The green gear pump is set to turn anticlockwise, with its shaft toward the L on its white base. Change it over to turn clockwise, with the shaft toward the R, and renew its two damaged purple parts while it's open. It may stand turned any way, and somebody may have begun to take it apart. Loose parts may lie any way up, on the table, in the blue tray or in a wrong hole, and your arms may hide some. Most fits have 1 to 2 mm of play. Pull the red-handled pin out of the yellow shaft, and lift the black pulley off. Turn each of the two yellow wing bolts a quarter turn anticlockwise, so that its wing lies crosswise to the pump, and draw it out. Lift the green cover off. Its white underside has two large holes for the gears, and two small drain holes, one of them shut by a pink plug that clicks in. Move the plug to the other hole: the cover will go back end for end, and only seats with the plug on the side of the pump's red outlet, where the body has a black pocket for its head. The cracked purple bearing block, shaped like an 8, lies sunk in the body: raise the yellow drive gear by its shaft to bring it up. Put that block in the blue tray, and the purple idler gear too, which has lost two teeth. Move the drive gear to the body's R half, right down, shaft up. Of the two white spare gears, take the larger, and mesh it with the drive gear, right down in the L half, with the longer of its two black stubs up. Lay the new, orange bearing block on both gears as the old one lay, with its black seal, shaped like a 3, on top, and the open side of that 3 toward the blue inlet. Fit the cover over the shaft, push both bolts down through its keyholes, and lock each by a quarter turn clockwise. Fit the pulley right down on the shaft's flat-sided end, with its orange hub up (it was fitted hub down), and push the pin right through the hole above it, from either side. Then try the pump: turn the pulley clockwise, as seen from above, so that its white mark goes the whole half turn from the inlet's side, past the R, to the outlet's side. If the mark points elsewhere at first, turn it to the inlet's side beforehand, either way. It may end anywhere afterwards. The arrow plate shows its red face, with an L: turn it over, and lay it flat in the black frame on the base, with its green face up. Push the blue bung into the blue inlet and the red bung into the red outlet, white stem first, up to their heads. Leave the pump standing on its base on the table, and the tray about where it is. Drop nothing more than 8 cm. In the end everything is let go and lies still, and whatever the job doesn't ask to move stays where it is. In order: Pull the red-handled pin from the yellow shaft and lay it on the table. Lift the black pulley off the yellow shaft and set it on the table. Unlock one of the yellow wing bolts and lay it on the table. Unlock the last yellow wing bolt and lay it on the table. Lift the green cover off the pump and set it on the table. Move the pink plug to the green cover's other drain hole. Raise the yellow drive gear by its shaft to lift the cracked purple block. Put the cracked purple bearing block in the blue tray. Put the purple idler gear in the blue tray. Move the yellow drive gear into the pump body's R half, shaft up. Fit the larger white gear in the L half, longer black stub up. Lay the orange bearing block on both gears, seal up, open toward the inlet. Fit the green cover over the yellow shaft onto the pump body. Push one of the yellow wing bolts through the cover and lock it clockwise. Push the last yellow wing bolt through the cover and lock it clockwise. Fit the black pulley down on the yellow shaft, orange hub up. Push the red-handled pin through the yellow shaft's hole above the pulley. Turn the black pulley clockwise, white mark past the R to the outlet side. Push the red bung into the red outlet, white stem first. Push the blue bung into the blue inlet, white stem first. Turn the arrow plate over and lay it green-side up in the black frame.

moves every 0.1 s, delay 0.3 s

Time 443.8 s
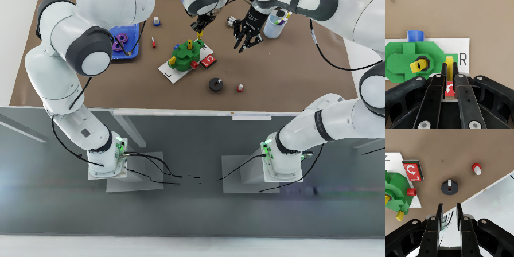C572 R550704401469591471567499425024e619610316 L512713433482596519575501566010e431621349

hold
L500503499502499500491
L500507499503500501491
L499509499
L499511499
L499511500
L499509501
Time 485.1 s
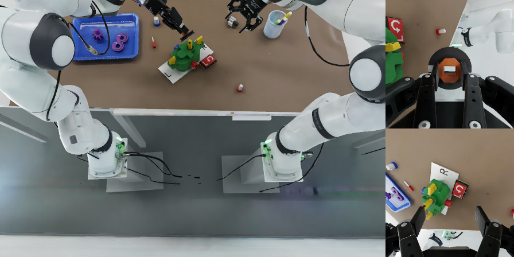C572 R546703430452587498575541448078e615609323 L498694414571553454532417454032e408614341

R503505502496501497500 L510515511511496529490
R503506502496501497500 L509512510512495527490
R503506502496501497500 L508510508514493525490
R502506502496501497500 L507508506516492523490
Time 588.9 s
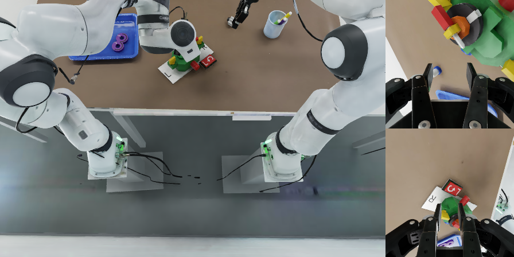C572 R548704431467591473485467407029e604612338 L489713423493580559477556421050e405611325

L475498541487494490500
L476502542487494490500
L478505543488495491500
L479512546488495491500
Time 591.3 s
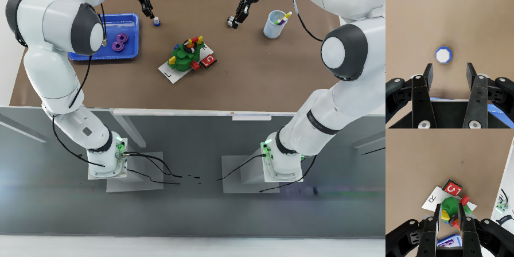C572 R548704431467591473485467407029e604612338 L456729470524597506517501402050e420621357

L500515512e502509516
L499512513
L497511513
L497511513
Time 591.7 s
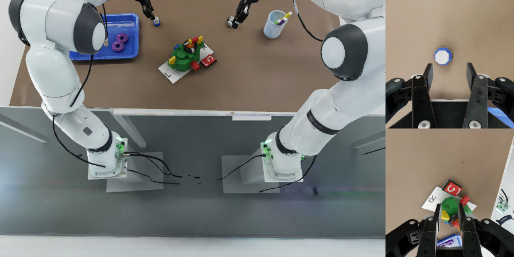C572 R548704431467591473485467407029e604612338 L457731470525597504517500401050e420622358

L497511512
L497511512
L497511512
L497511512
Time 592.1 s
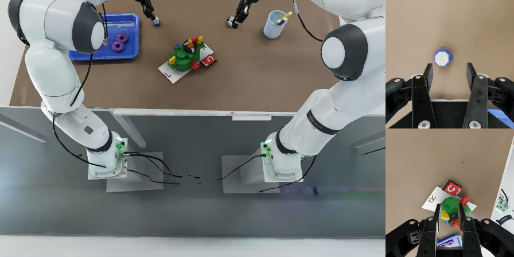C572 R548704431467591473485467407029e604612338 L457731470525597504517500402050e420622359

L497511512
L497510512
L499508510
L501504506
L502501503
L502499502
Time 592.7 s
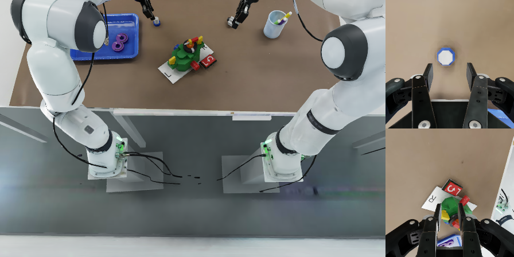C572 R548704431467591473485467407029e604612338 L456733472525597504517500401050e420623361

L501498501
hold
hold
hold
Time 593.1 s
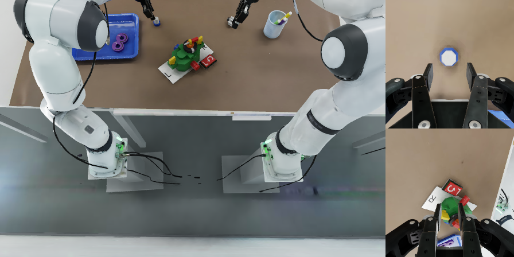C572 R548704431467591473485467407029e604612338 L456734473524597504517500401050e421624362

L503504501
L504509501
L506516502
L506520502
L506520502
L504516501
L503512501
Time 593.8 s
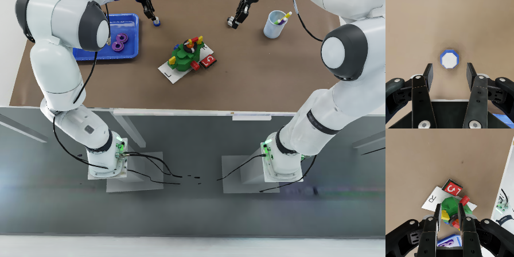C572 R548704431467591473485467407029e604612338 L457736473525597505517500401050e421625363

L503509501
L503508501
L503507501
L503508501
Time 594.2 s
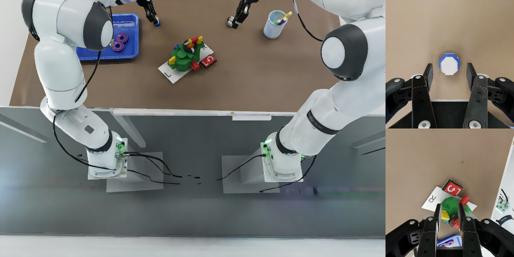C572 R548704431467591473485467407029e604612338 L458742473524597504517500401050e423627365

L503508501
L502506501
L502504501
L501501501
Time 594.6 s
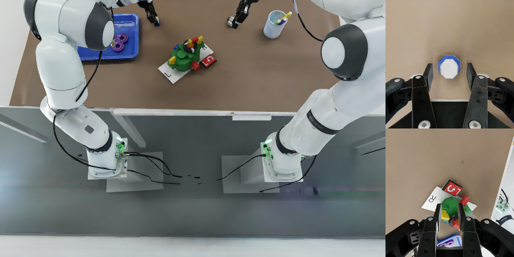C572 R548704431467591473485467407029e604612338 L459744473525597504517500401050e424627366

hold
hold
hold
L501500500500501499460
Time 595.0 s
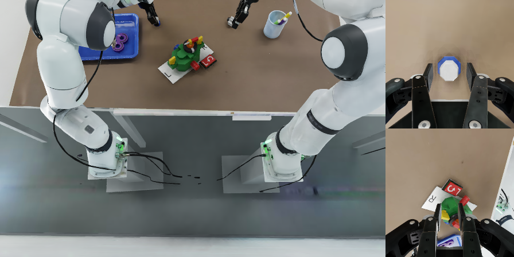C572 R548704431467591473485467407029e604612338 L459745474525597504517500401050e424628366

L501500500500501499460
L500500500500500500460
L500500500500500500469
L500501500500500500476
L500501500500500500476
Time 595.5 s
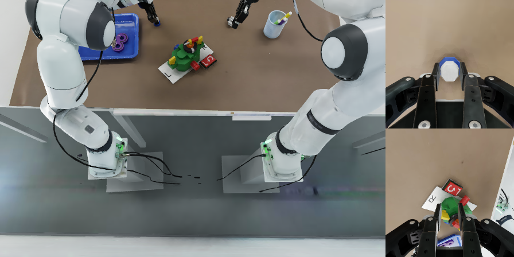C572 R548704431467591473485467407029e604612338 L459745474525597505516500401028e424628366

L500501500500500500476
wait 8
L500496500
L500491500
R498500499501499502529 L504480494502503500490
R496499499501498503529 L507470487503506500490
R491498497502496507528 L513464475505512501490
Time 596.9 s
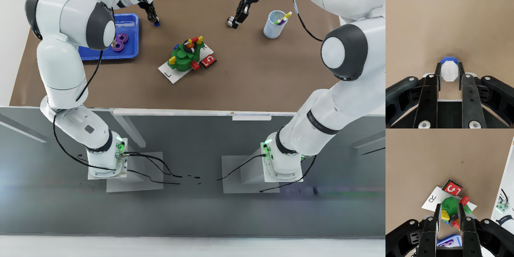C572 R548704431467591473485467407029e604612338 L459745474525597505516500401024e424627366

R486498496504493510515 L517461463507516502490
R486498495504493510500 L515466459506515502490
R483498494505491513500 L515468453507516502490
R479497492506489516500 L513469450508517502490
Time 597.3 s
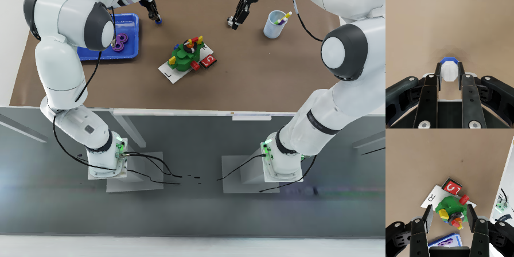C572 R546704431464590473488467406058e604612338 L463739473526596507508505400024e423625363

R480497492506490515500 L510472454507516502490
R479497491507489516500 L512471452508516502490
R477497491507488518500 L512470451508517502490
R479497491507489516500 L511473455508516502490
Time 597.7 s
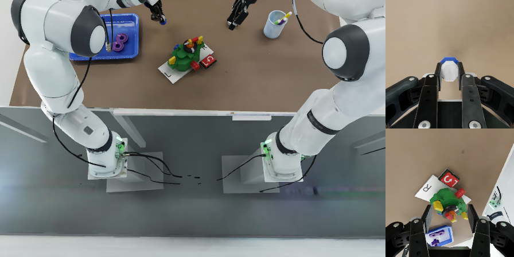C572 R542703430456586473500470405058e605611338 L470732464527596509492512401024e420620355

R479497491507489516500 L512472453508517502490
R477497491507489517500 L512471452509518502490
R479497492507490516500 L510473456508516502490
R478497492507489516500 L512472454508517502490
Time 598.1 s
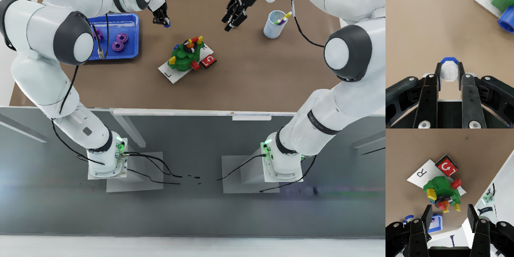C572 R537702428447580472513475404058e605611338 L474727455528595511478518404024e416617348

R477497492507488517500 L512471452509518502490
R479498493506489515500 L510474456508516501490
R479499492506489515500 L511473454509516501490
R478500493506488516500 L511473453509518501490
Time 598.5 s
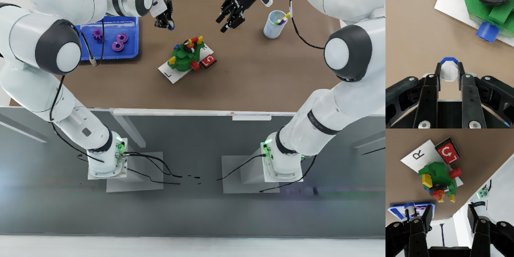C572 R530700426437572471527485405058e605611338 L481720445529595514460525412024e411613339

R480502494505489515500 L510475457508516502490
R480503495506488515500 L511474455509517501490
R479504496506487515500 L512472455509518501490
R481503497506488514500 L509475458509516501490
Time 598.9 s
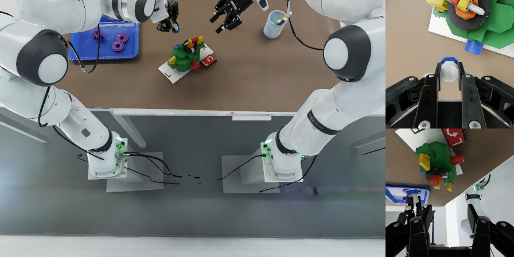C572 R524698423430564469537494407058e604611338 L486715436531594516448531420024e407612333

R481503499506489514500 L509475457509516501490
R481501501506489514500 L508476459509515501490
R482501502506489513500 L507477461508515501490
R487502505505492509500 L502482468506511501490
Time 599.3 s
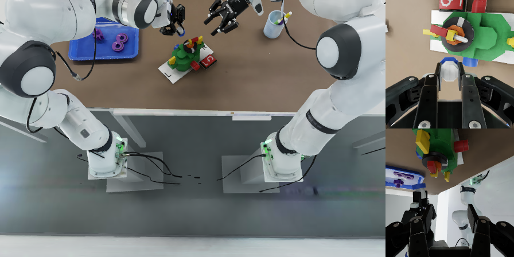C572 R519698420424554464546505412058e601612340 L491709427533593518436536432024e402611327

R486504505504493507500 L500484472505509501490
R485504503504494507500 L498487474505508501490
R484504502504494507500 L498488475505508502490
R485505501504494506500 L498488476504507501490
